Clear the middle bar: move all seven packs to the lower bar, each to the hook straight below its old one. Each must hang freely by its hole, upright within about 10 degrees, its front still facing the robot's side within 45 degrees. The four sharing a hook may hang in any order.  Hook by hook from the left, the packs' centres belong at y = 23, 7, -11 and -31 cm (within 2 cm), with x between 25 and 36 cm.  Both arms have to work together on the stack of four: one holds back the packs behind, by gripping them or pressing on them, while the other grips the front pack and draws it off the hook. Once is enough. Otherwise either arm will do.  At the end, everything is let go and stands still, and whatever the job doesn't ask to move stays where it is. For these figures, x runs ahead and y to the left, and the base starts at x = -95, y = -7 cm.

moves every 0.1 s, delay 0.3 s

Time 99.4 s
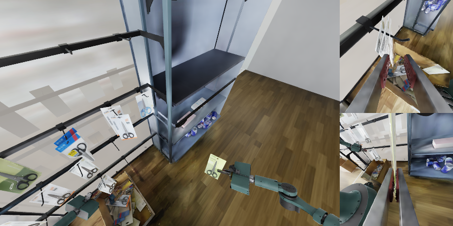C547 R568683304422546541555520581002e647618212 L377738285520571567596499473021e366627192 E500547

L508493491
L504496494
L501499498
hold
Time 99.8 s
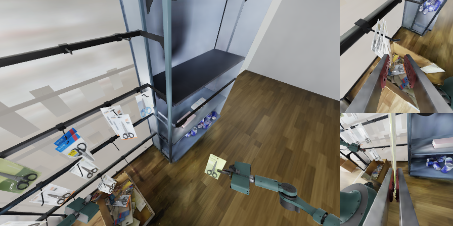C547 R568683304422546541555520581002e647618212 L381735281520571567596499473021e368626186 E500547

hold
L503498500e500499498
L513491500501499498500e506499492
L523483501503497495500e516499484
L529474502504495494500e525498477
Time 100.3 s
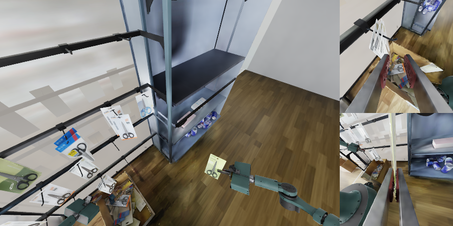C547 R568683304422546541555520581002e647618212 L381734280520571567596499472021e370625184 E500547

L529465503505493495500e531496471
L522457502506491495500e536492468
L512449501507489496500e540488466
L500445499507488499500e543485467
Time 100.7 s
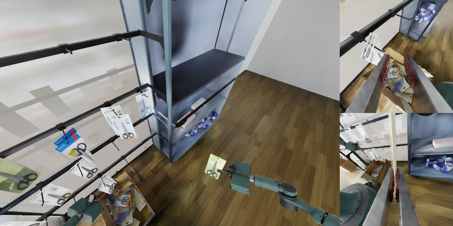C547 R568683304422546541555520581002e647618212 L391724282521566572597494478021e377624177 E500547

L488443497506486500500e545481469
L477444493505485502500e545479473
L470447488504485504500e544478477
L468452485503486503500e540479482
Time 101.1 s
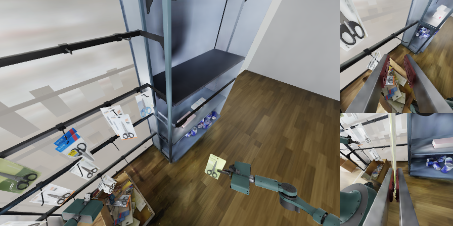C547 R568683304422546541555520581002e647618212 L395702283510557581599491494021e394619163 E500547

L469460485502488504500e531481487
L476469487501490502500e523486491
L486482491500495502500e513491495
L494494496e505497498
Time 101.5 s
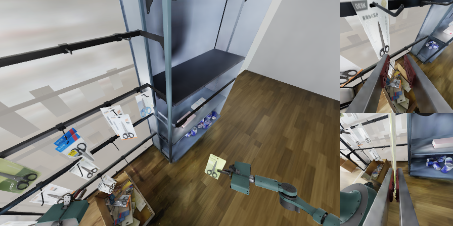C547 R568683304422546541555520581002e647618212 L382679279490552585599497514021e410611155 E500547

hold
hold
hold
hold
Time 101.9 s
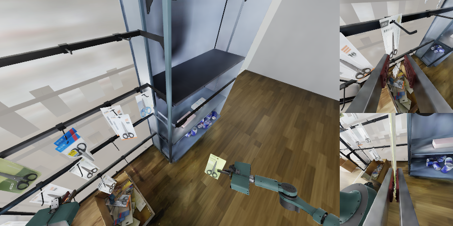C547 R568683304422546541555520581002e647618212 L377673276483552584598499520021e415608152 E500547

L496500504499500500500
L491500508497499500500
L490499509497499500500
L490499510498499499500
L490499510498499499500
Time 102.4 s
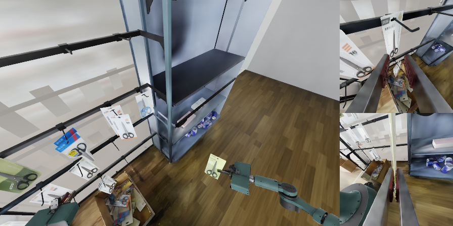C547 R568683304422546541555520581002e647618212 L375674276483554583598499521021e415608153 E500547

L490499510498499500500
L490499510497499500500
L490499510
L489499510498499499500
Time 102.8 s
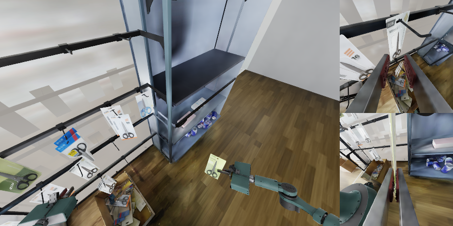C547 R568683304422546541555520581002e647618212 L371674280482557580598499522021e411612156 E500547

L490499510497499499500
L490499511497499500500
L490499511
L492500512498499499500
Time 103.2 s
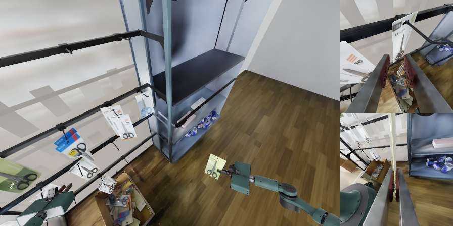C547 R568683304422546541555520581002e647618212 L367674284481560577597499524021e407617160 E500547

L494502512496499499500
L497503513496500499500
L499504514497500499500
L499504514498501499500
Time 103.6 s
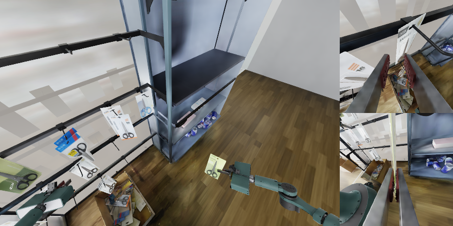C547 R568683304422546541555520581002e647618212 L363674288481564575597500525021e403621165 E500547

L500505514498501499500
L500505513498502500500
L499505512499504500500
L499506511500505500500
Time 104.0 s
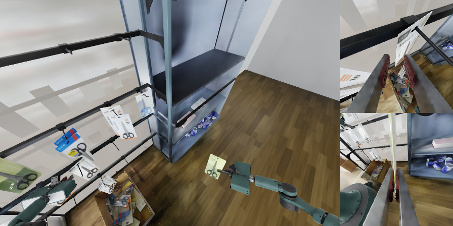C547 R568683304422546541555520581002e647618212 L362676294482567572597500525021e399625172 E500547

L499506511500505500500
L500503507
L504500502502503500500
L508500498503504501500
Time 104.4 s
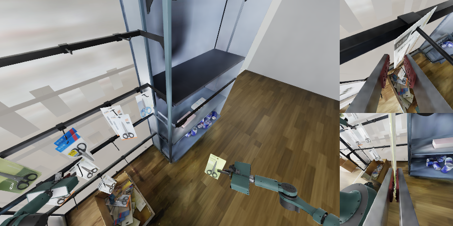C547 R568683304422546541555520581002e647618212 L362678298486569571598500519021e393627175 E500547

L507500497502503501500
L507500498501502500500
L507500498502503500500
L507500498502503500500
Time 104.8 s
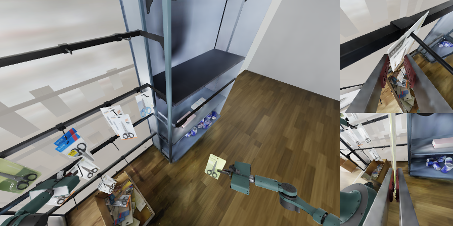C547 R568683304422546541555520581002e647618212 L364678300489566574599500515021e390626175 E500547

L505500498
L504500499501502500500
L505500499502503500500
L505500498
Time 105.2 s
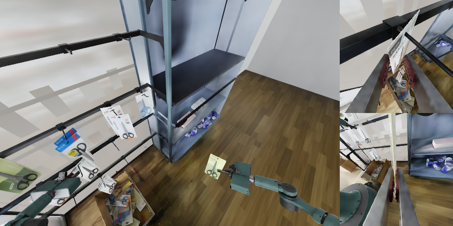C547 R568683304422546541555520581002e647618212 L367678299492564576599499511021e389625173 E500547

L504500498501502500500
L503499499
L503500499
L503501499501501500500
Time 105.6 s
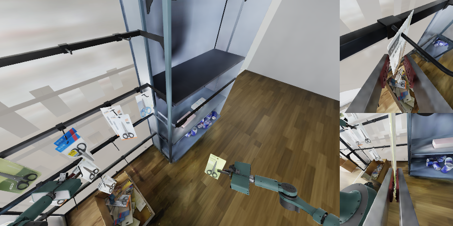C547 R568683304422546541555520581002e647618212 L368678299494563578600499508021e389624171 E500547

L503500499
L503500499501501500500
L502500499
L502500499501502501500
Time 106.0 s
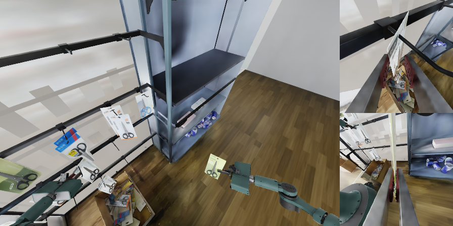C547 R568683304422546541555520581002e647618212 L370678299495562579600499507021e388623170 E500547

L503500499
L503500499
L502500500
L502500499501501500500
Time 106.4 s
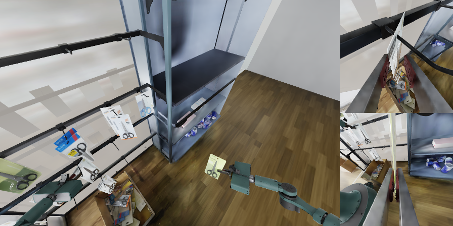C547 R568683304422546541555520581002e647618212 L371677298496560580600500505021e388623169 E500547

L502500499
L502500499500501500479
L502500498500501500479
L502501498500500500492
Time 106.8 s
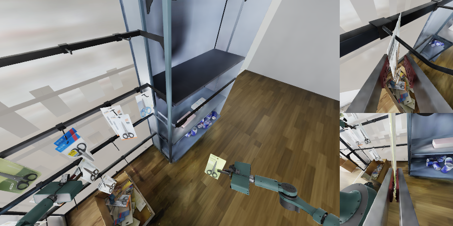C547 R568683304422546541555520581002e647618212 L372677298497560580600500504021e388622169 E500547

hold
hold
hold
hold
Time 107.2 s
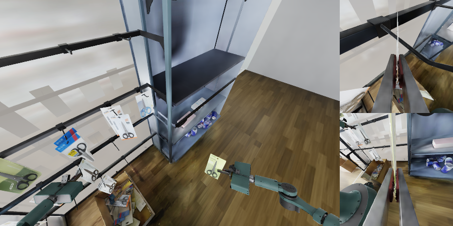C547 R568683304422546541555520581002e647618212 L372678298498560580600500503002e388622168 E500547

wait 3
L503499495498500499499
L507499490496499499499
L507500489497499499499
L507500489497499499499
L508500489496498499499
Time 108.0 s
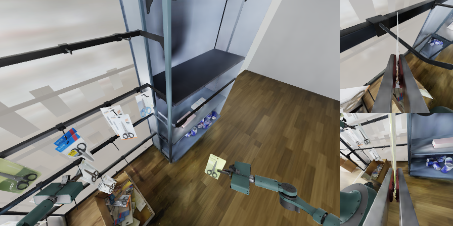C547 R568683304422546541555520581002e647618212 L373677296498561579600499503002e389622167 E500547

L508500490496498498499
L508498490493499497499
L508497489489500496499
L506496491486500495499
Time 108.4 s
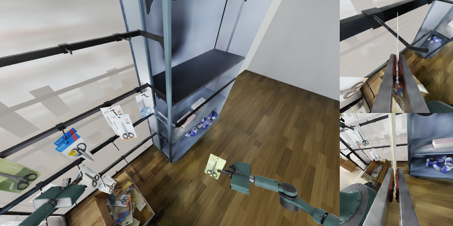C547 R568683304422546541555520581002e647618212 L377677292497565576600498505002e393621166 E500547

L504495493484500495499
L504494495485501495499
L504494495486501495499
L505493494492501497499
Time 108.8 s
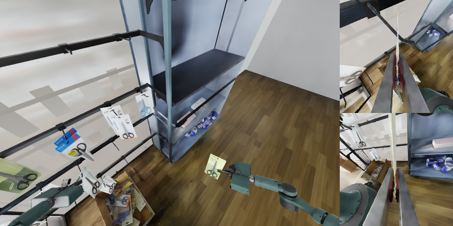C547 R568683304422546541555520581002e647618212 L380675288502578563600493507002e389623169 E500547

L506492494
L507493493
L507492493
L507492493
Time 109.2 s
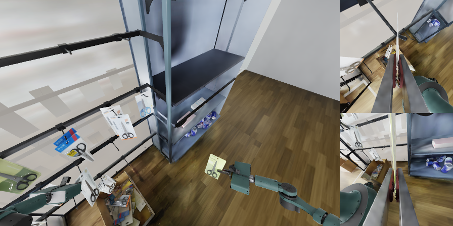C547 R568683304422546541555520581002e647618212 L382673285507586550599488507002e381626177 E500547

L507492493
L507492492
L507493492
L507494492
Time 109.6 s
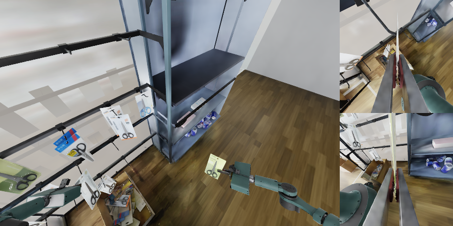C547 R568683304422546541555520581002e647618212 L385670282507586550599488506002e384625174 E500547

L507493492
L507493492
L507493492
L504496496
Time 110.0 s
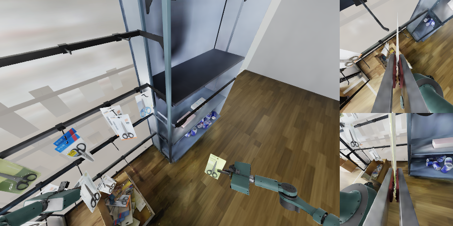C547 R568683304422546541555520581002e647618212 L388667278507586550599488507002e387625172 E500547

L501499499
hold
hold
L501502502e501502502
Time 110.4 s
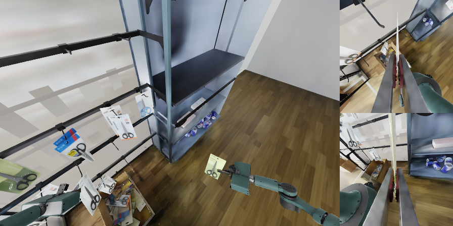C547 R568683304422546541555520581002e647618212 L390665276507586550599488507002e390624170 E500547

L503509505e500502503
L506519510501502500499e498502504
L508527514501504501499e497503505
L510535516501505501499e496504507
L510543516502505500499e495503507
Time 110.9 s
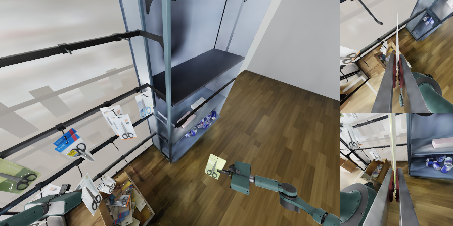C547 R568683304422546541555520581002e647618212 L391668277508587549599488506002e390624170 E500547

L509549514502505499499e495503507
L507552512502504500499e494503508
L504552509503503500499e494503509
L500555504502503499499e494503509
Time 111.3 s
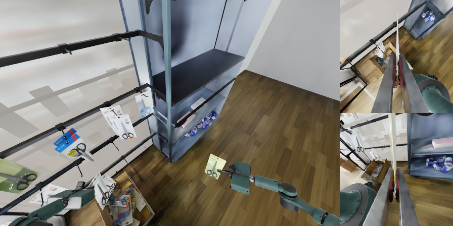C547 R568683304422546541555520581002e647618212 L396685283511586550599488499002e388626173 E500547

L496554500502502499499e494503509
L492550497e494503509
L489546493502500500499e494503508
L487539492e495502507
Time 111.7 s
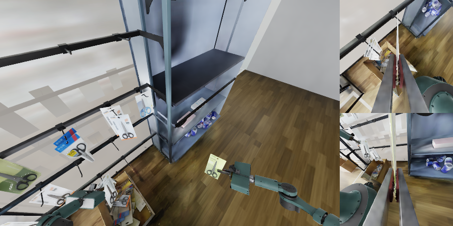C547 R568683304422546541555520581002e647618212 L397709285514584552599487493002e386627177 E500547

L487533491502500501499e495502507
L488526492e496501505
L490518493501499501499e497501504
L493510497e499501502
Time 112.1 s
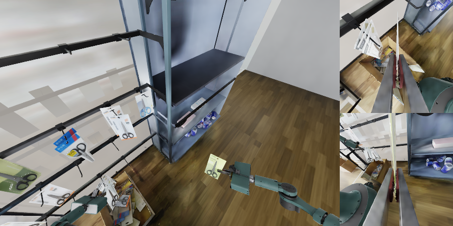C547 R568683304422546541555520581002e647618212 L393727282514583554599488493002e383628180 E500547

L498503499e500500501
hold
hold
hold
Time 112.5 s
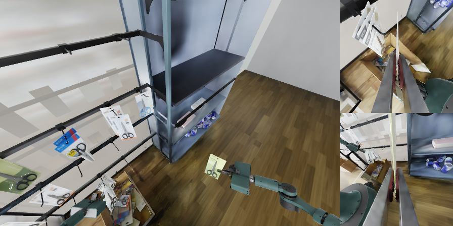C547 R568683304422546541555520581002e647618212 L389734279513582555599489493002e382629181 E500547

hold
L496503502
L492506504
L492507505499501500499
L495504504
L495503504
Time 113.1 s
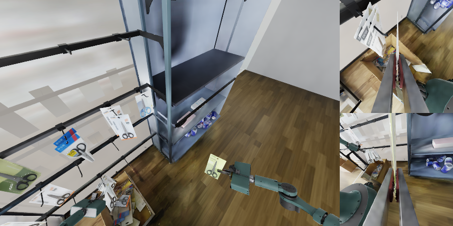C547 R568683304422546541555520581002e647618212 L388735280513582555599489493002e381629182 E500547

L495505504
L495505505499500500499
L497503504
L497503504
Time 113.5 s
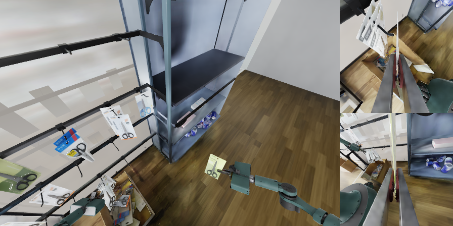C547 R568683304422546541555520581002e647618212 L385737281513583555599489493002e378629186 E500547

L497504503
L497504503
L498503503
L498503503
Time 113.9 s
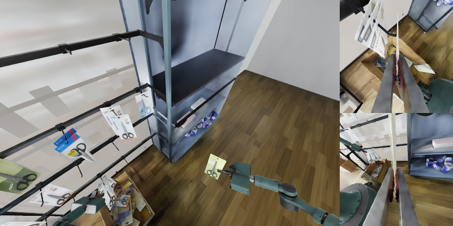C547 R568683304422546541555520581002e647618212 L384739283514583554599489492002e376630189 E500547

L498502503
L498502503
L498502503
L499501503
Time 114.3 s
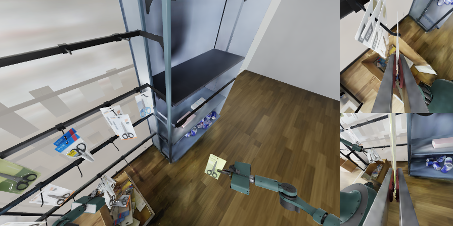C547 R568683304422546541555520581002e647618212 L383741283513583554599489492002e376630191 E500547

L499501502
L499501502
L499501501
L499501502
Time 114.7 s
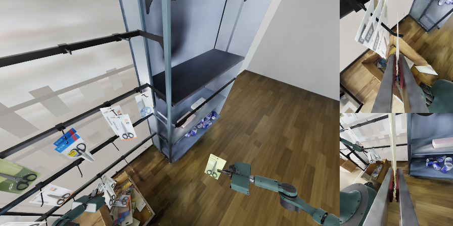C547 R568683304422546541555520581002e647618212 L383742284513583554599489492002e375631192 E500547

L499501502
L499501502
L499501502
L499501502
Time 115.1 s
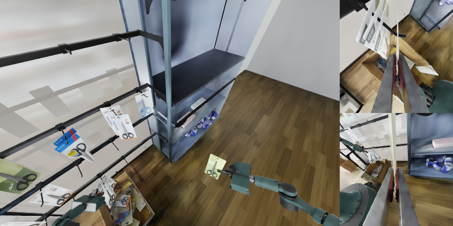C547 R568683304422546541555520581002e647618212 L382742285513583554599489493002e375631193 E500547

L498501502
L498501502
L499501502
hold
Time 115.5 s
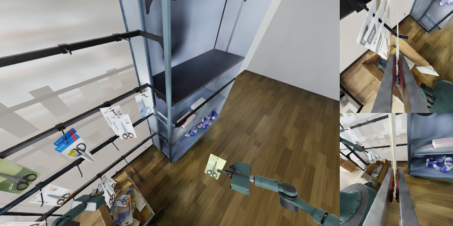C547 R568683304422546541555520581002e647618212 L381743286513583554599489493002e374631194 E500547

hold
hold
hold
L497501503503503500499
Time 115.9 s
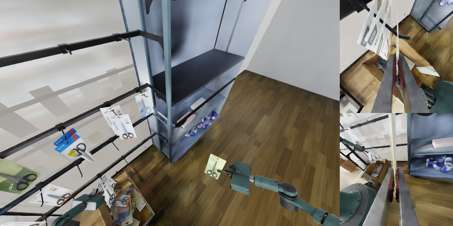C547 R568683304422546541555520581002e647618212 L381743286513583554599489492002e373631195 E500547

L494503506506506501499
L492504505509509503499
L493503504511512503499
L493503504511513503499
L493503505512513503499
L497501504507508502514
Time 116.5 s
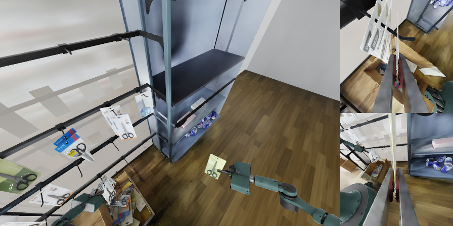C547 R568683304422546541555520581002e648618212 L379745288518578561598492481002e369630199 E500547

L499499503502502501512
hold
hold
hold
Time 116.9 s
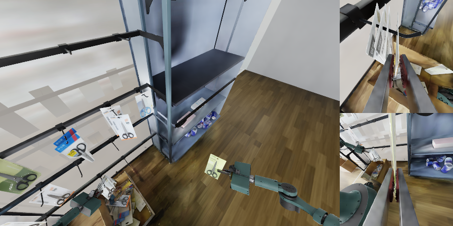C547 R568683304422546541555520581002e647618212 L377746289524570567595498468011e364630206 E500547

hold
L498497496
L497494491
L496492490
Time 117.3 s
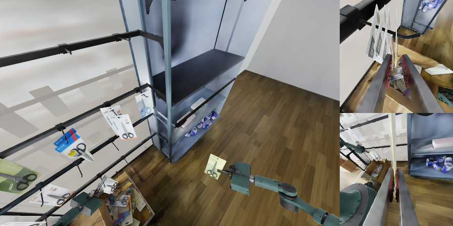C547 R568683304422546541555520581002e647618212 L377746289524570567595499467014e364630206 E500547

L496493488
L498493490500500500508
L499493489500500500508
L503493490
